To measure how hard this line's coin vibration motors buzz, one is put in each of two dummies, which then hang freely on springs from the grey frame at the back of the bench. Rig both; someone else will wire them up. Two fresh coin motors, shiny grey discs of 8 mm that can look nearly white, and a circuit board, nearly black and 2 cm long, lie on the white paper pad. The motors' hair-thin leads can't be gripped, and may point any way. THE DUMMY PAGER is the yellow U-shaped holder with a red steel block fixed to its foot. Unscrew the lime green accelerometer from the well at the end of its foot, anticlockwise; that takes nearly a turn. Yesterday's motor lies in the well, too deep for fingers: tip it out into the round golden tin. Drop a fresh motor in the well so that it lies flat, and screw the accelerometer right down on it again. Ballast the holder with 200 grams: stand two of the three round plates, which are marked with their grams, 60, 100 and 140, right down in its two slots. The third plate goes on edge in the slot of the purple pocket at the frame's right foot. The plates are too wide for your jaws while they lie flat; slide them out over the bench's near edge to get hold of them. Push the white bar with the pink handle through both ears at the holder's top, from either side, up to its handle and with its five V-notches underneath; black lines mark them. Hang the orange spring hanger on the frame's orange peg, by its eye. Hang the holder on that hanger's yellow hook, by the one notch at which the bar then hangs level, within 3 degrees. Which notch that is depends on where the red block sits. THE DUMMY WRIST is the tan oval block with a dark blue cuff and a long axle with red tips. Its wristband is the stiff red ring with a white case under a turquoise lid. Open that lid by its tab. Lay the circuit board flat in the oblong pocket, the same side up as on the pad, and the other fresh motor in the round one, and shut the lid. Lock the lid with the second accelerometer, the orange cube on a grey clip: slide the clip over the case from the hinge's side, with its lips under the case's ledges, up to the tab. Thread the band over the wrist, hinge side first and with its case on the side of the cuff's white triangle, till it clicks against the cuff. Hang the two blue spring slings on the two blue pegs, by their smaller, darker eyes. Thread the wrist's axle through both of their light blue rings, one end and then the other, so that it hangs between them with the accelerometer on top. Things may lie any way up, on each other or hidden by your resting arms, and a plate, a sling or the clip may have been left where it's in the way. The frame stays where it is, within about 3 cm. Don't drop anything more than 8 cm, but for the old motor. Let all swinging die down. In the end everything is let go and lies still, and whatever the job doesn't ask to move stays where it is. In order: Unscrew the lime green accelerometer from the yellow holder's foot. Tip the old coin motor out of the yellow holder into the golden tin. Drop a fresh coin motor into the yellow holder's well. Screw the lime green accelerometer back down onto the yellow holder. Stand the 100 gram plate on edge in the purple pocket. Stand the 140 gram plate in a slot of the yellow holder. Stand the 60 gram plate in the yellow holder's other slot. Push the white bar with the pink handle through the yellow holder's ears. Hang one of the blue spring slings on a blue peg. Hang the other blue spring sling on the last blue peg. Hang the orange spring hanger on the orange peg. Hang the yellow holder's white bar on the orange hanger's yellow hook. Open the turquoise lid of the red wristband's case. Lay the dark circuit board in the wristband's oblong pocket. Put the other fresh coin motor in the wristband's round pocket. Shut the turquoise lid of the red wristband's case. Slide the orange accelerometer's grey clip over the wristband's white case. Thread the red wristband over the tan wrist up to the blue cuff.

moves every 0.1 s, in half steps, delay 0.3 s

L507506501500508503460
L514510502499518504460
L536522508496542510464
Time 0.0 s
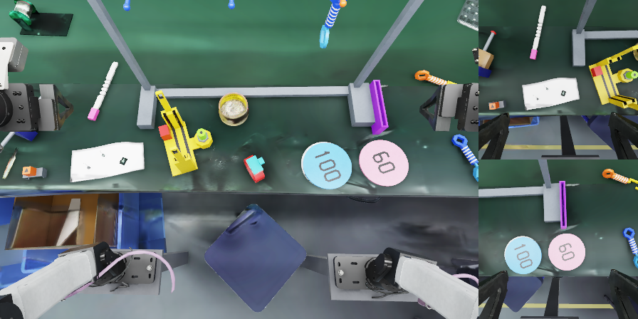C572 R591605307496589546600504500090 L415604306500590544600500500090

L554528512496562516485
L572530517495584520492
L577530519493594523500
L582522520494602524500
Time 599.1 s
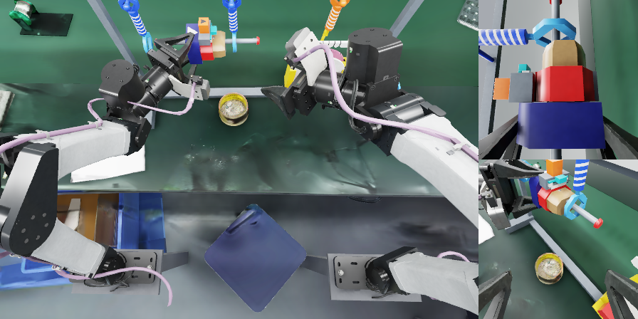C572 R518616332426543552557499582083 L475623354559502581500600498060

L488498492
L488498492
L488498492
L488500489
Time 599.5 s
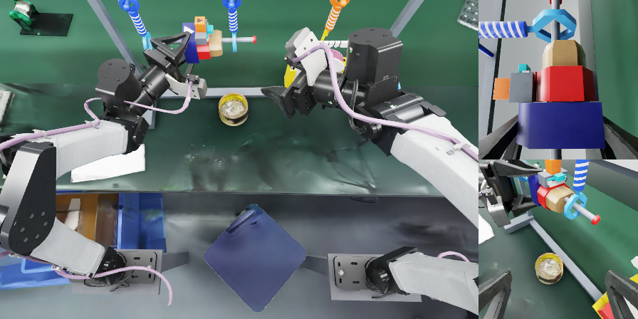C572 R518616332426543552557499582083 L473623355558502581500600498060

L488500489
L490498488
L490498488
L488498486
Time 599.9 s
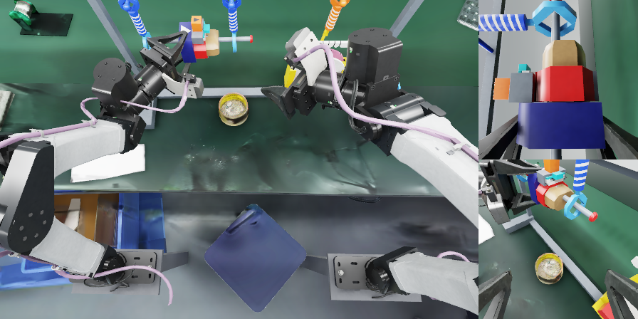C572 R518616332426543552557499582083 L471623355558502581500600498060

L487498488
L487496488
L488494486
L488492486
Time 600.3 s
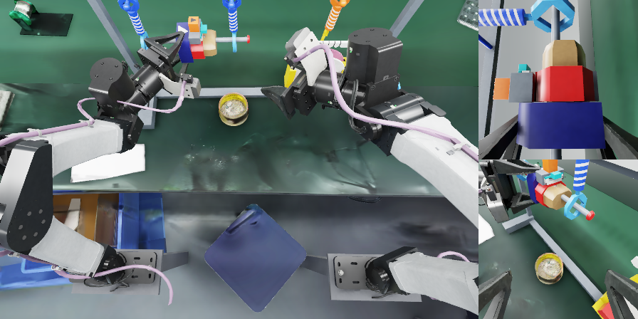C572 R518616332426543552557499582083 L470623355558502581500600498060

L489494485
L489490485
L492490485
L497488486
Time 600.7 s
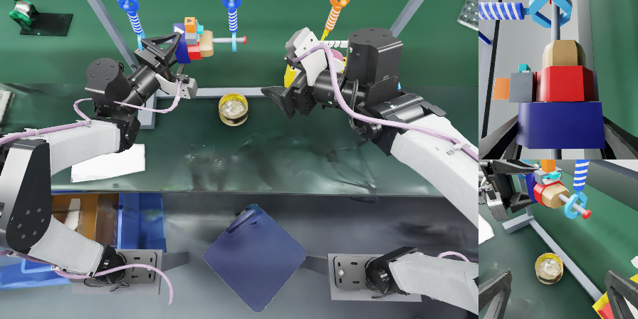C572 R518616332426543552557499582083 L468624355558503581500600497060

L499488486
L499486486
L499486486
L499486489
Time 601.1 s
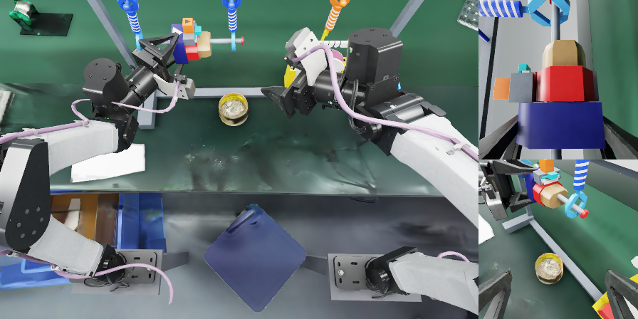C572 R518616332426543552557499582083 L467624355558503581500600497060

L498486493
L500490497
L500496497
L500498500
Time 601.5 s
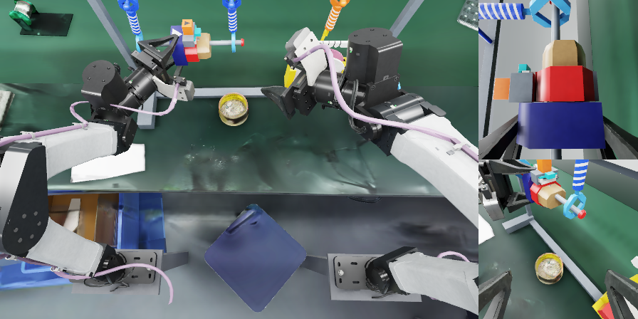C572 R518616332426543552557499582083 L467623354559503581500600497060

hold
hold
hold
hold
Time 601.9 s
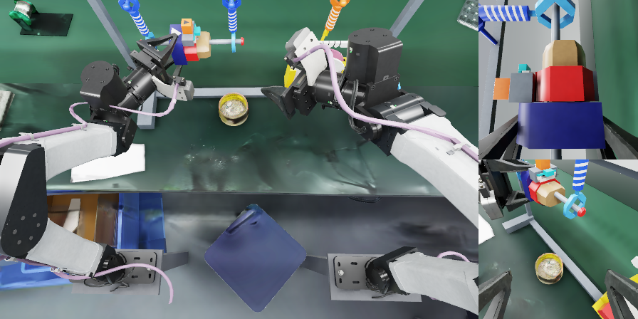C572 R518616332426543552557499582083 L467622354559501581500600499060

hold
hold
hold
hold
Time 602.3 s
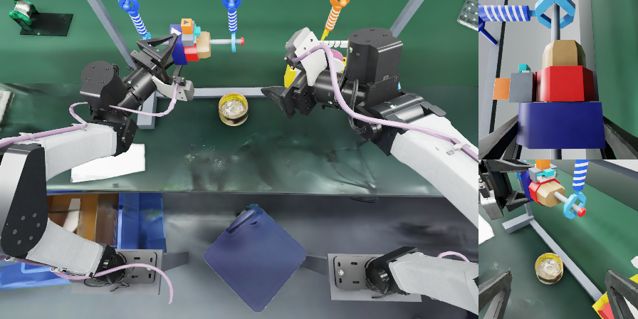C572 R518616332426543552557499582083 L467622354559501581500600499060

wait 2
L500504500
L499510501500498500490
L499514501
L499518501
L499524501
L500532503
L500538503
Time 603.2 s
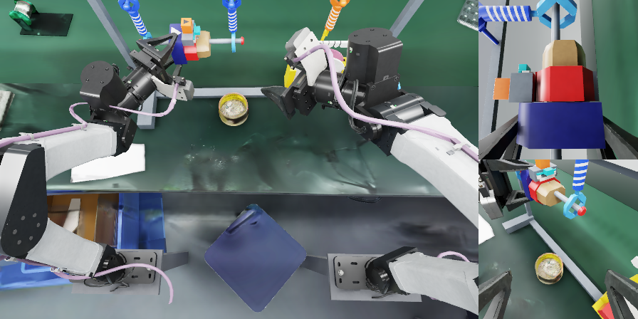C572 R518616332426543552557499582083 L467622354559500581500600500060

L500542503
L500548503493498502490
L502550504493498502490
L502546504493498502490
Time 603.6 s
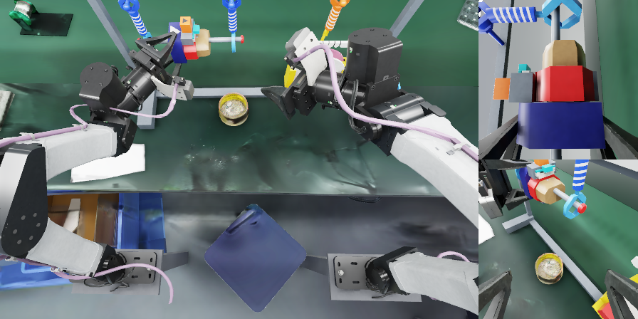C572 R518616332426543552557499582083 L467621353559498581500600502060

L500540506493498502490
L499536504493498502490
L499534504493498502490
L499536504493498502490
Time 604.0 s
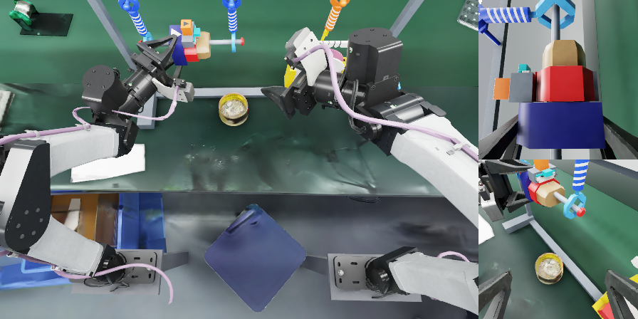C572 R518616332426543552557499582083 L467623353559498581500600502060

L499534504493498502490
L499524501
L499512501
L499510501
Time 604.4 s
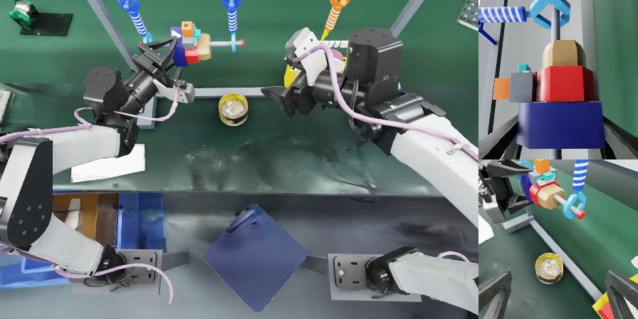C572 R518616332426543552557499582083 L467625354559499581500600501060

L499512501
L500512500
L500510500
L500510500
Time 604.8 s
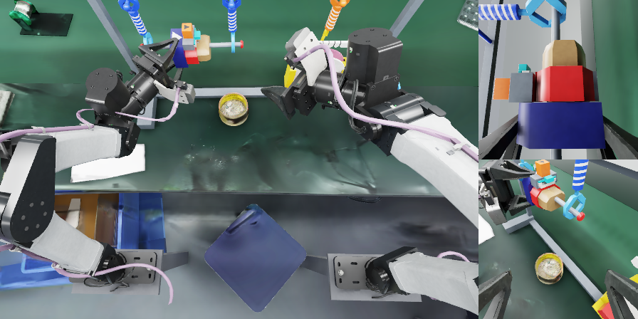C572 R518616332426543552557499582083 L466626354558499582500600501060

L500508500
L500508500
L500508500
L500508500
L500508500
L501508499
L500508500
L500506500
L500506500
L500504500
L500504500
L500504500
hold
hold
L500504500
L501504499
L501504499
L501504499
L500504500
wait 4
L500502500500500500530
L500502500500500500530
L500500500500500500526
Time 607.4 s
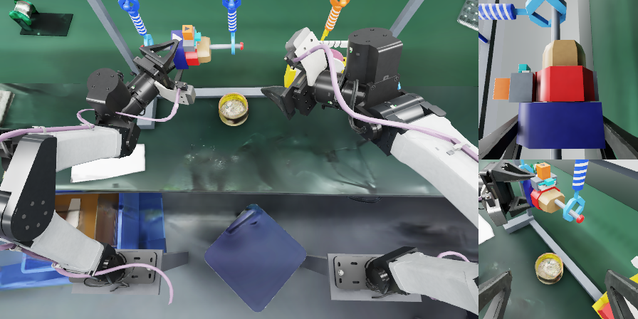C572 R518616332426543552557499582083 L466627354558500582500600500060

hold
hold
hold
hold
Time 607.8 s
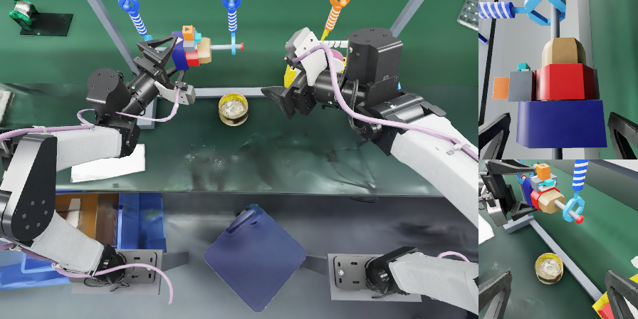C572 R518616332426543552557499582083 L466627354558501582500600499088

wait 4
R510504498501504501500 L497494494503500500500
R520508496504508504500 L494488489
R545518492510520507500 L491484481506500500500
R566522496516532512500 L489474476507502498500
R579520499523542516500 L484466470510502498500
R584512506529546519500 L480460468510502498500
R559490516526536516500 L486462474510502498500
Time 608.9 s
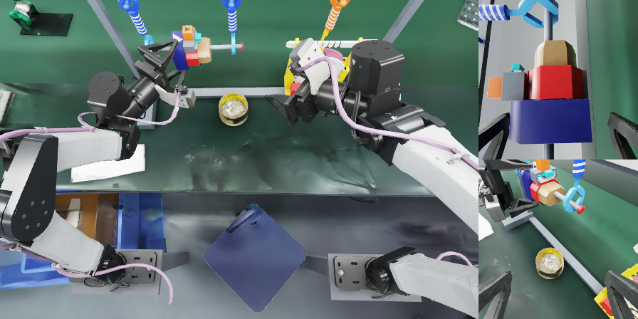C572 R521621329428543555560499580083 L466629352558502582499600498088

R560484517529536516500 L487470472508504500500
R569484514532540518500 L486476465507504498500
R560492509525534514500 L487478472507504498500
R565496508525536514500 L483478460507504498500
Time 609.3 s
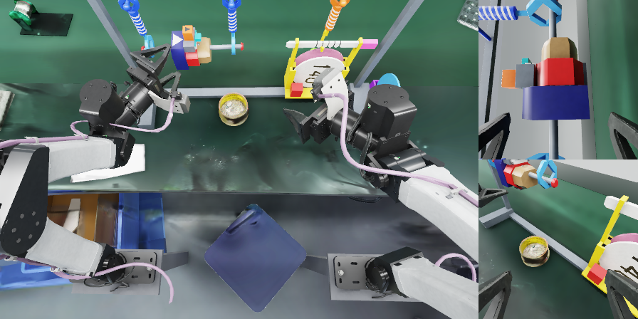C572 R532628326437535569573498568083 L463628348557501582500600499088

R570488510530540517500 L478478450507504498500
R582502502530544517500 L473484440
R581500501528542517500 L476480446506504500500
R567486507528536514500 L485478460506504500500
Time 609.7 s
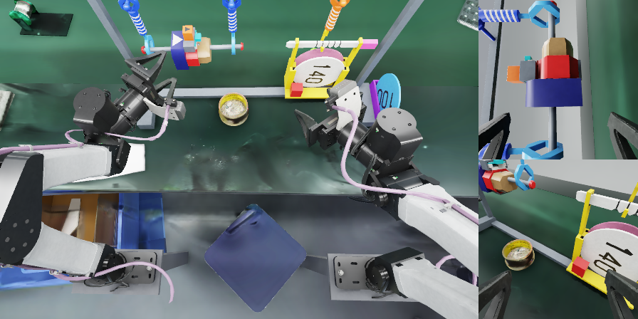C572 R540631325446526580582496557083 L460629344557502582500600498088

R557482509525532514500 L490480466506506500500
R550484508523528513500 L493484472504506498500
R547488505519526512500 L493490475
R541490502516522509500 L495488479
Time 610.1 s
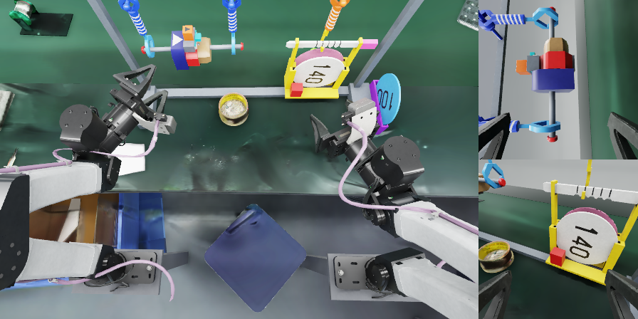C572 R551635323460516590591496541083 L456629336556501583500600499088

R536486503516518509500 L498482485506504500500
R533490503515518508500 L499480486506504500500
R531496501510516507500 L499482489506504500500
R530494500510516507500 L499484489
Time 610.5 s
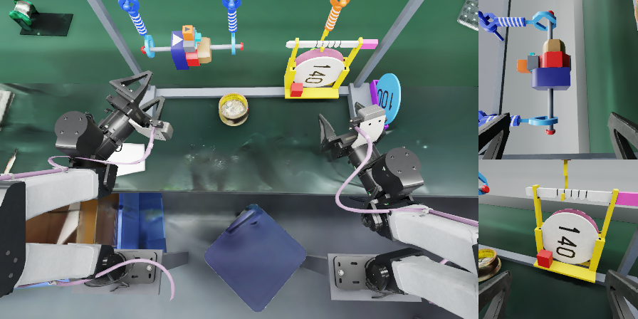C572 R556636323467509594594498533083 L454630333557502582500600498088

R528492502510514507500 L500486492
R526498502509514505500 L501484493
R521498500504512504500 L501482493
R517496502504510504500 L500482494
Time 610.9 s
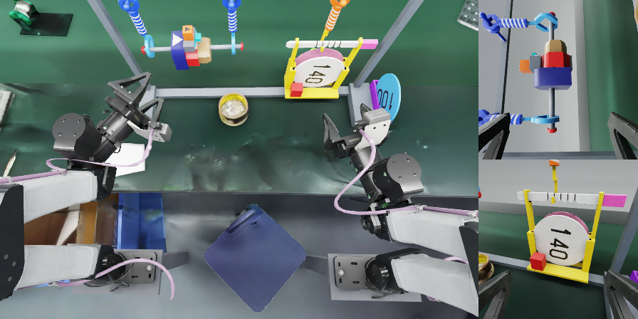C572 R558636323472505596596498528083 L454629332557502582500600498088

R514494502504508504500 L500486494
R513494501503508503500 L500496497
R513500501501506501500
R513502501500506503500
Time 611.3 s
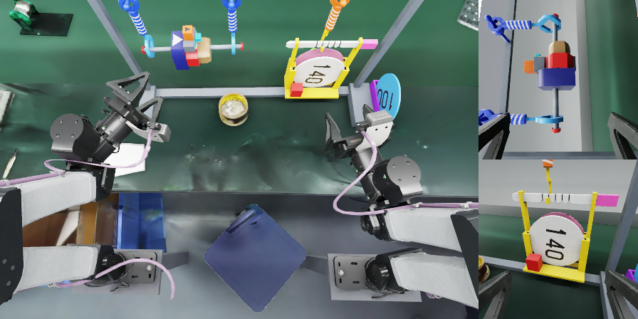C572 R560636323474503597597499526083 L454628331558500582500600500088

R510502501
R507502501
R504502501
hold
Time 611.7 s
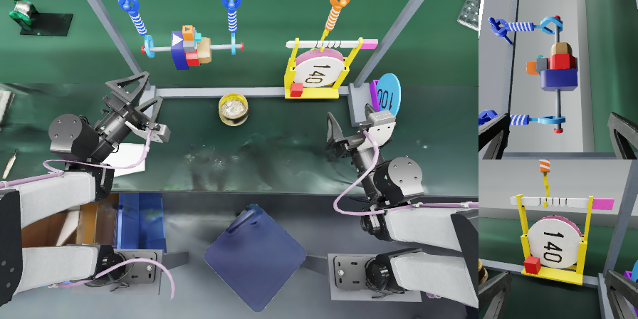C572 R561635323476501597597499524083 L454627331558500581500600501088

hold
hold
hold
hold
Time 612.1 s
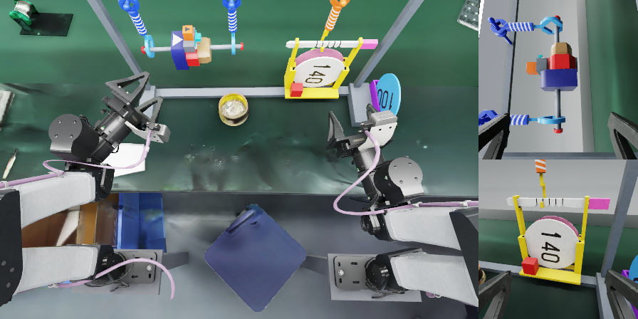C572 R561635323477501597597500523083 L454627331558500581500600501088

hold
hold
hold
hold
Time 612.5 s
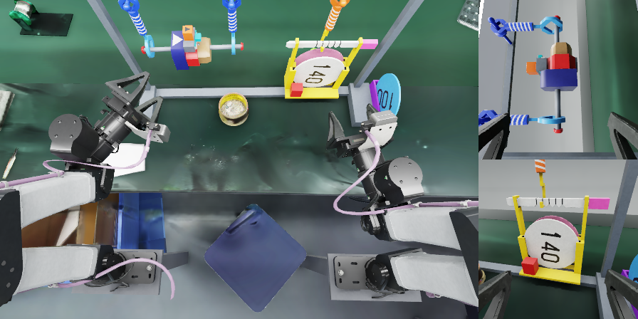C572 R561635323477501597597500523083 L454627331558500581500600501088

hold
hold
hold
hold
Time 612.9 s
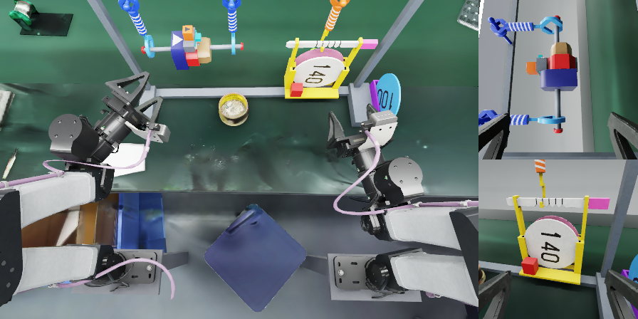C572 R561635323477501597597500523083 L454627331558500581500600501088

hold
hold
hold
hold
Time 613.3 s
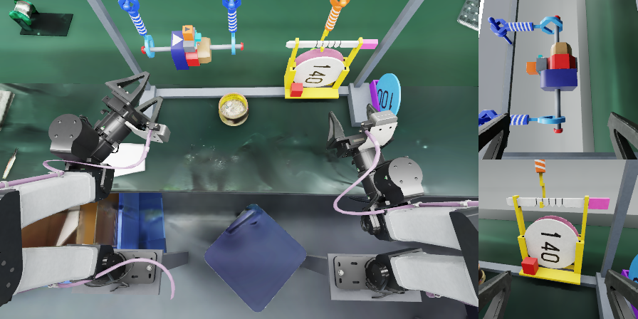C572 R561635323477501597597500523083 L454627331558500581500600501088

hold
hold
hold
hold
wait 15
done
